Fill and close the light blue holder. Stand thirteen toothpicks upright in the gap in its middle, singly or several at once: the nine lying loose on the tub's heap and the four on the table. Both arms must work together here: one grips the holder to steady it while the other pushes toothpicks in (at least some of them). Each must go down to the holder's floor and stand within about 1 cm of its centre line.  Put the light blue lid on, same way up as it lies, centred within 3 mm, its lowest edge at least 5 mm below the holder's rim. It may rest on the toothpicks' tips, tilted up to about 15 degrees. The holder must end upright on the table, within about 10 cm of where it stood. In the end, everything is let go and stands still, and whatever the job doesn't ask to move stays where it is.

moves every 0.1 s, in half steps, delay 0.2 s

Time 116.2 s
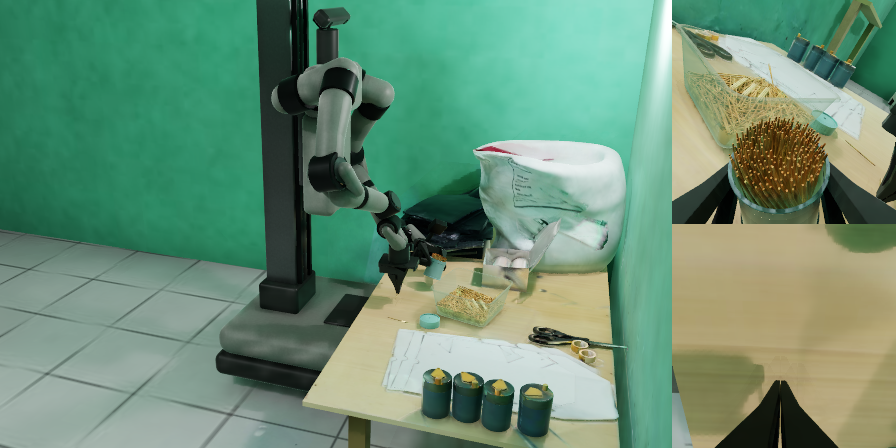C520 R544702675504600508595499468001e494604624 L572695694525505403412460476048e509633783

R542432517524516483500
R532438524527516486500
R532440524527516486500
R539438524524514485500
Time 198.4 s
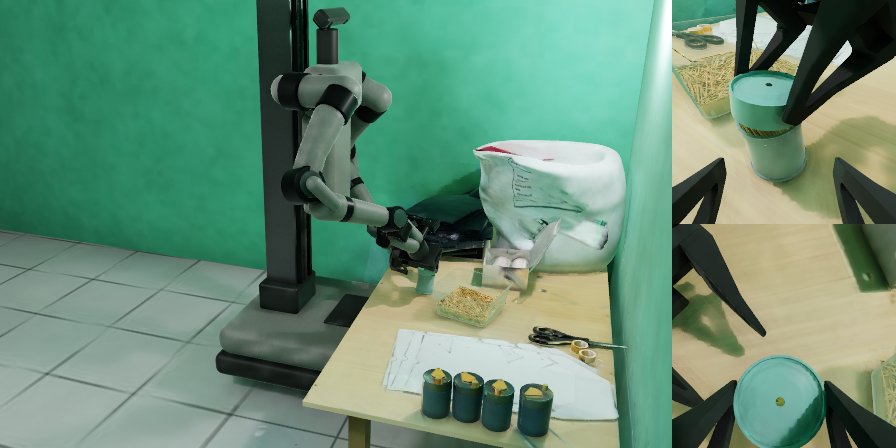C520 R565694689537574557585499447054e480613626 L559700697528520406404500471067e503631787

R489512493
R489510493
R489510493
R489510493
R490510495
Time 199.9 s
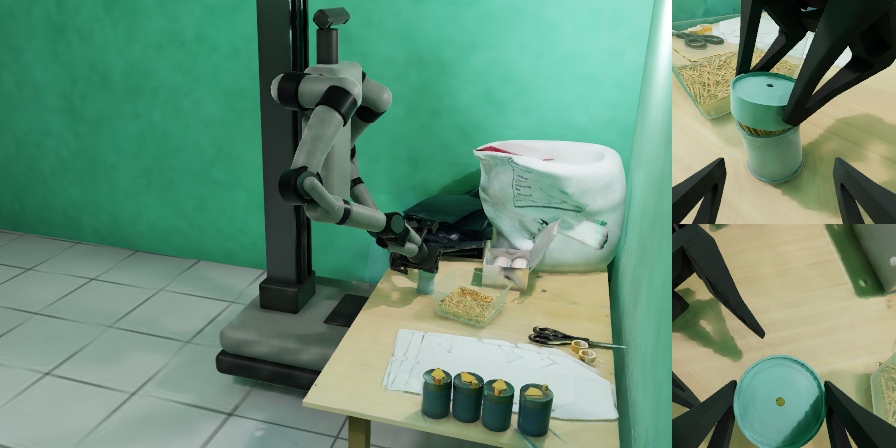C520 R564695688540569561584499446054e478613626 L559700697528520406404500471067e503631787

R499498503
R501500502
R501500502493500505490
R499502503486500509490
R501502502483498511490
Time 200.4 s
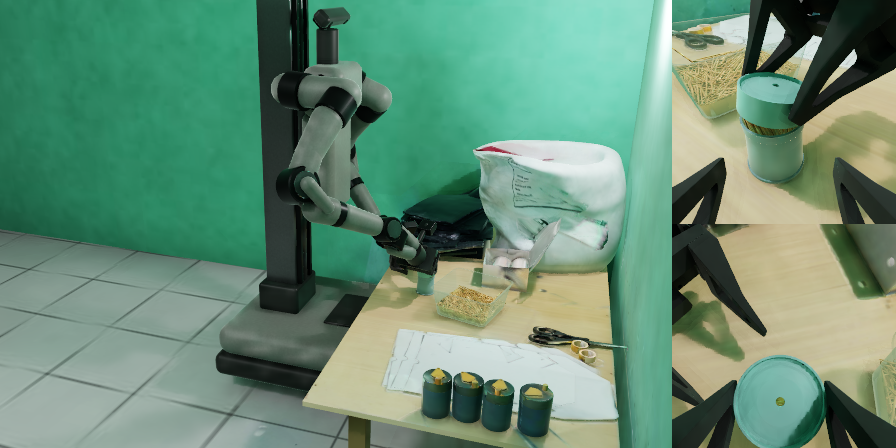C520 R564695688540569561584500445054e477613626 L559700697528520406404500471067e503631787

R503498503484498508490
R508494504485498505490
R510496503487500505490
R510498503492500503490
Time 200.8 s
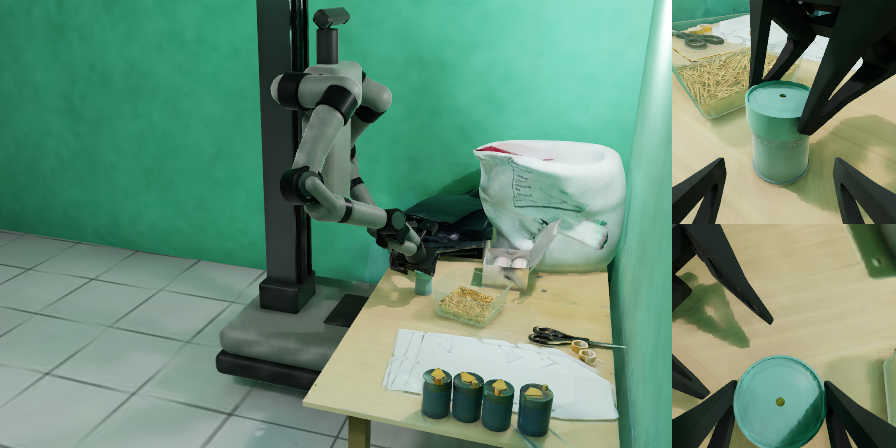C520 R562697688532579552584501445054e480613626 L559700697528520406404500471067e503631787

R507498502
R504498499509498490490
R503498497520500484490
R501498496514500491490
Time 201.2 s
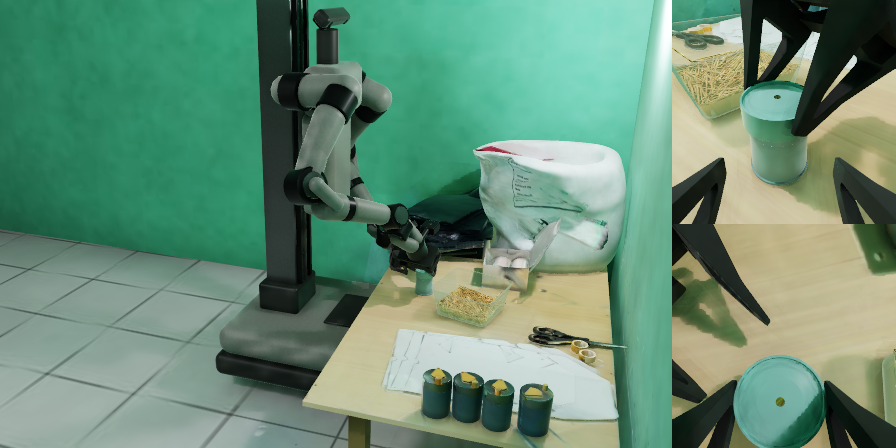C520 R564696689533578553584500446054e481614627 L559700697528520406404500471067e503631787

R496498499
hold
hold
hold
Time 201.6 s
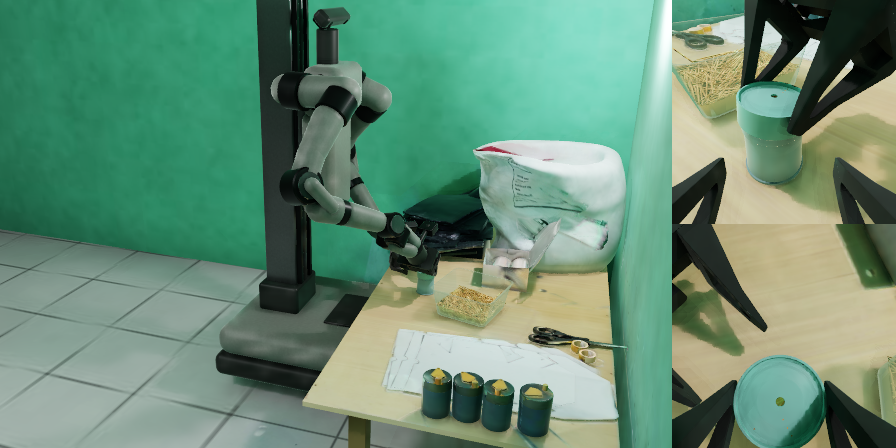C520 R563697689537574557584500446054e479614627 L559700697528520406404500471067e503631787

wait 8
R502500499503500497490
R500502500505500496490
R497504499507502495490
R498504501508502497490
R497504499
R497504499
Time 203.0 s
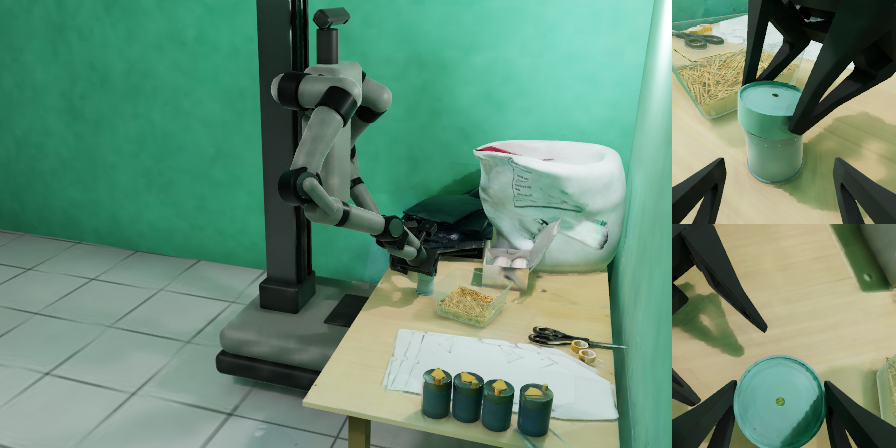C520 R564696689539570560584500446054e478614627 L559700697528520406404500471067e503631787

R497504499
R497504499
R497504499
R498504501
R497504499
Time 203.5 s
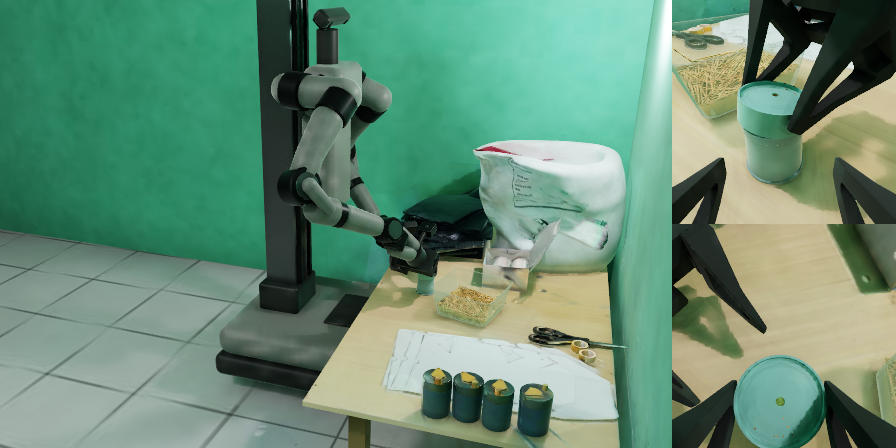C520 R564696689539570560584500446054e478614627 L559700697528520406404500471067e503631787

hold
hold
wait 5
R498502501500500500519
R498502501500500500519
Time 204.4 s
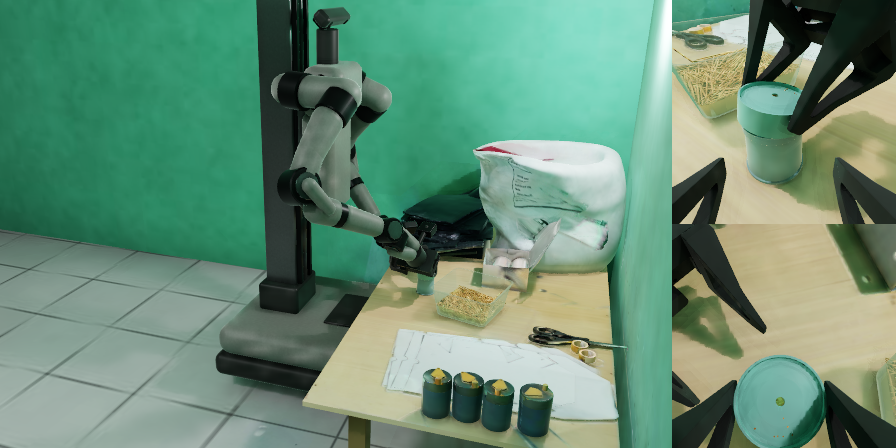C520 R564697688539570560584500445056e477614627 L559700697528520406404500471067e503631787

R499500503500500500513
R506490504
R507490502
R504494501
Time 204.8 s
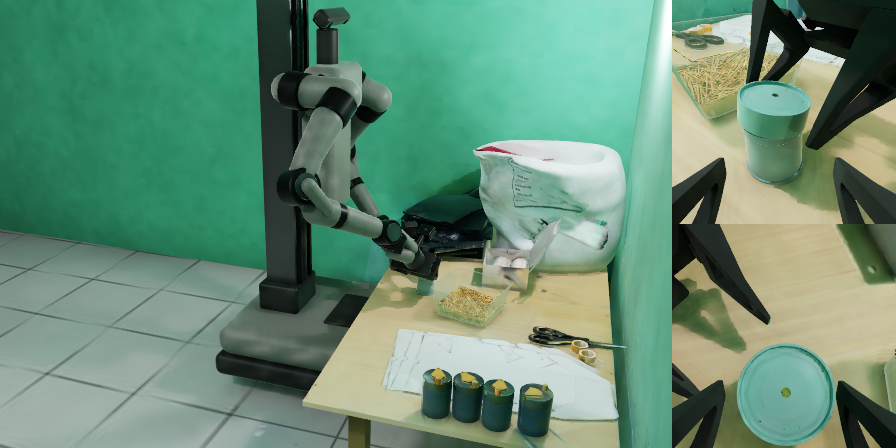C520 R562697688539570560584501445071e477613626 L559700697528520406404500471067e503631787

R503494501
R497484491
R489472481
R481466466
R481462460
R482448456
R482436451
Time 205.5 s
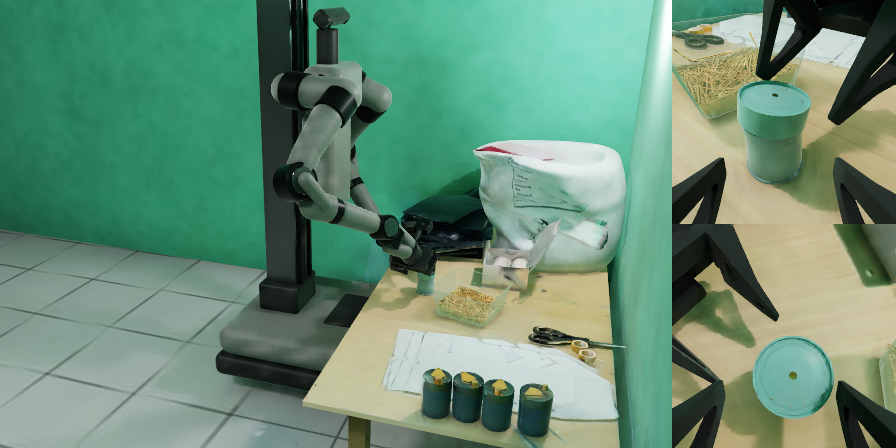C520 R559692685537570561584502446071e475607622 L559700697528520406404500471067e503631787

R486442456
R488456462
R494476479
R500488489
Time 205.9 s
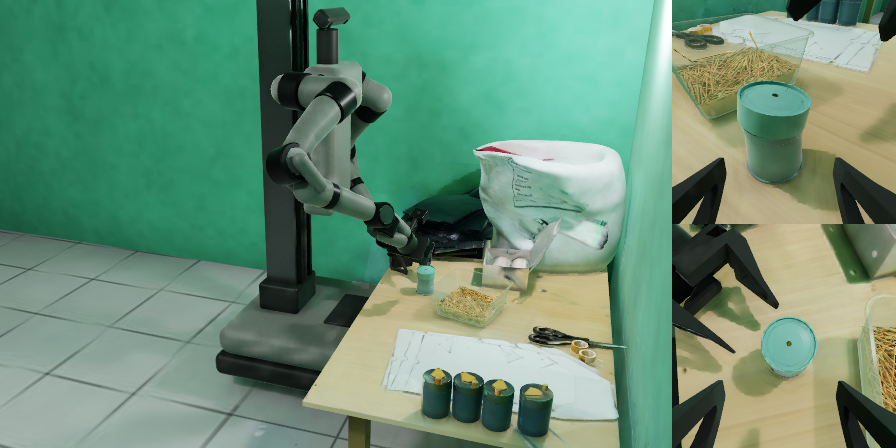C520 R555681677537570560584502446071e472597616 L559700697528520406404500471067e503631787

R505494496
R505494496
R505496496
R505496496
R503496497
R503496497
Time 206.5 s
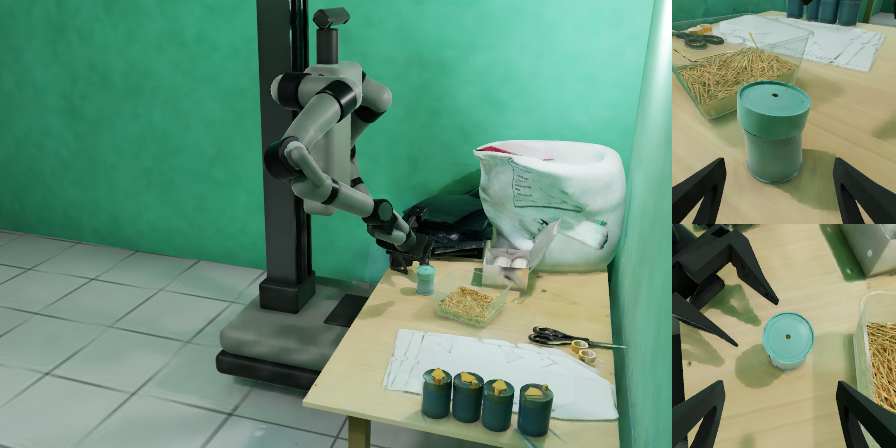C520 R555680677538570560584501446071e472594615 L559700697528520406404500471067e503631787

hold
hold
hold
hold
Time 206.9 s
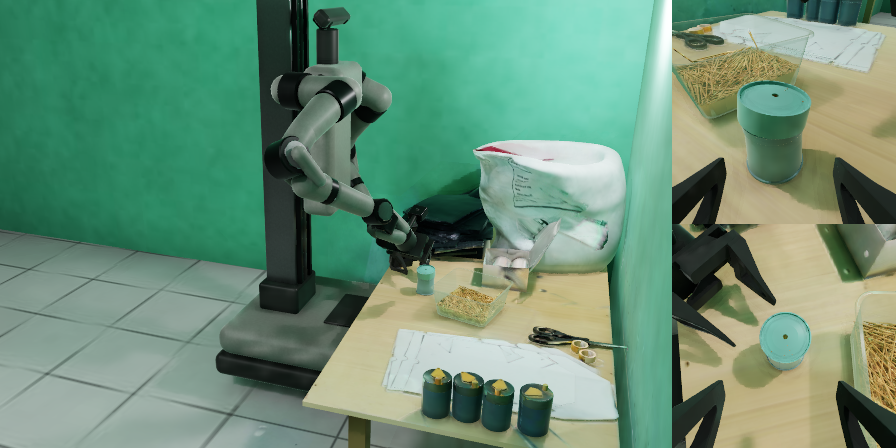C520 R555680676538570560584501445071e472594615 L559700697528520406404500471067e503631787

hold
hold
hold
hold
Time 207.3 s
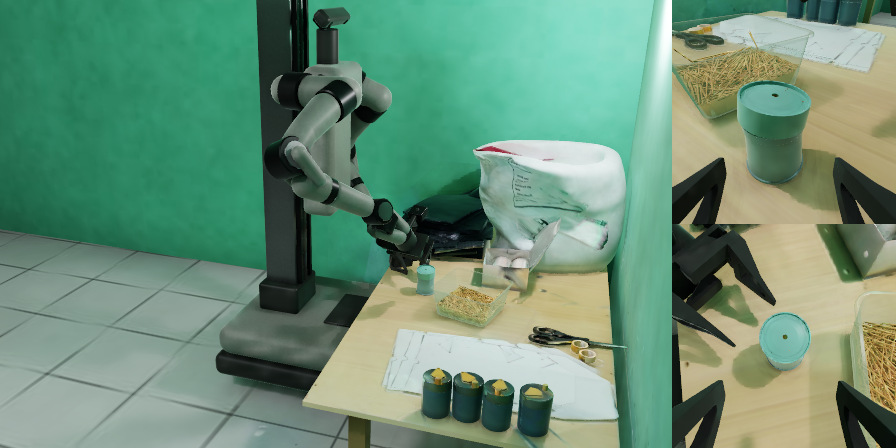C520 R555680676538570560584501445071e472594615 L559700697528520406404500471067e503631787

hold
hold
hold
hold
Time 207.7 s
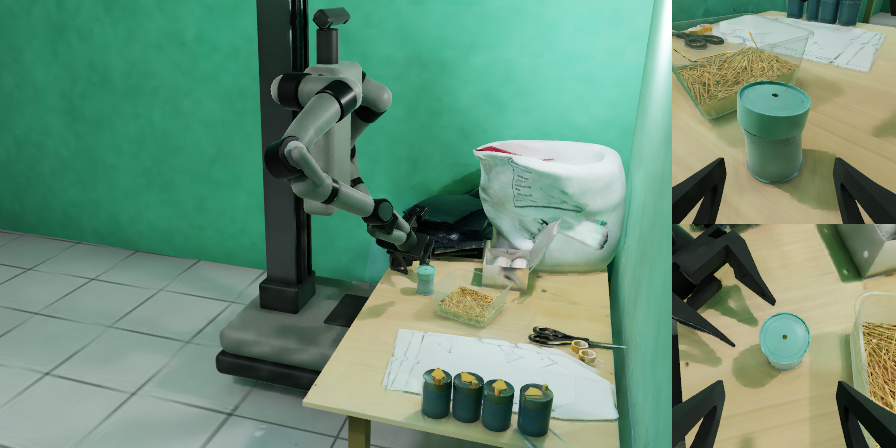C520 R555680676538570560584501445071e472594615 L559700697528520406404500471067e503631787

hold
hold
hold
hold
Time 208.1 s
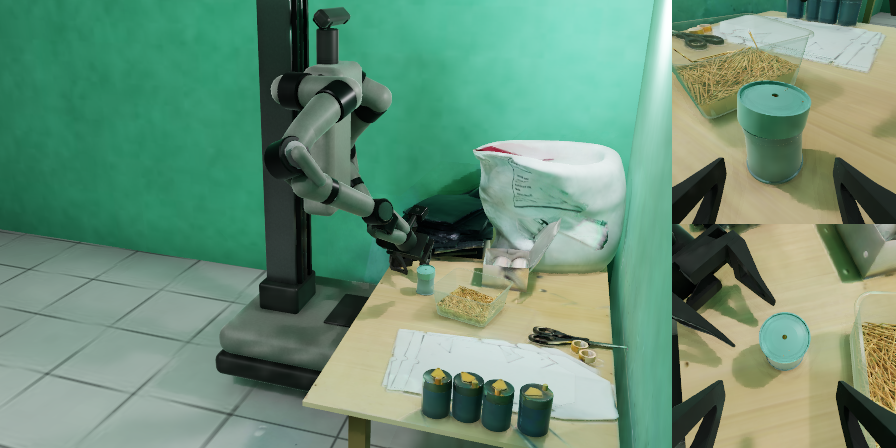C520 R555680676538570560584501445071e472594615 L559700697528520406404500471067e503631787

done
